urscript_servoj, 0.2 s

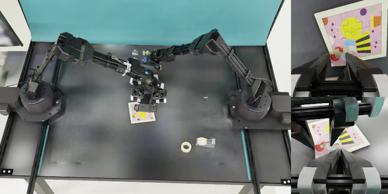R joints -28 49 -7 -117 -83 45, 41 11 15, -89 21 -41, 23 97 1, 0. L joints 1 34 -4 0 59 95, 14 -18 22, 1 -2 -100, 6 100 -2, 27. Camera -773 -23 1254, 56 1 -83, 3 -100 0
servoj([-0.4914, 0.8631, -0.1139, -2.0413, -1.4551, 0.7852]) # right
rq_move(255) # right
servoj([0.0156, 0.5998, -0.0710, 0.0080, 1.0256, 1.6503]) # left
rq_move(141) # left

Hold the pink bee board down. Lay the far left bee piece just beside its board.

servoj([-0.4947, 0.8738, -0.1094, -2.0575, -1.4420, 0.7916]) # right
servoj([0.0137, 0.5877, -0.0711, 0.0093, 1.0228, 1.6498]) # left
rq_move(255) # left
